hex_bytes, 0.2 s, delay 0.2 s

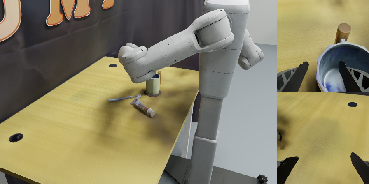R 262 533 1506, -81 58 -3, 0 6 100, 82. L 57 597 1297, 38 71 60, 84 0 -54, 49. Camera 696, 0 48 88, 100 0 0

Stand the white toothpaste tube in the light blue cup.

8008008008008008000008B87FC6F780280D7FE006
